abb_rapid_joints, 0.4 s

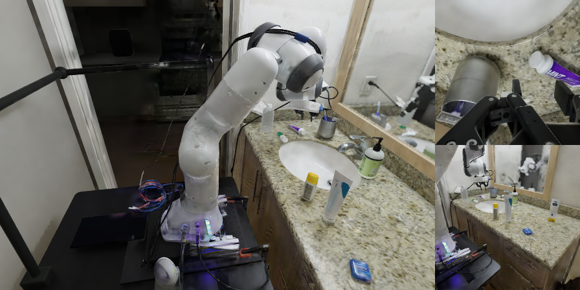R joints -9 35 48 -106 -44 151 14, 599 423 124, 32 26 -91, -72 69 -6, 44. Camera -47 -583 625, 14 84 -52, 99 -17 0
MoveAbsJ [-9.4,34.8,47.9,-106.0,-43.9,150.8,13.5], vmax, fine, tool0;
g_MoveTo 43.7;

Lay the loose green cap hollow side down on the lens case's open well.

MoveAbsJ [-26.7,49.9,65.9,-116.3,-37.6,153.3,-35.0], vmax, fine, tool0;
g_MoveTo 43.5;
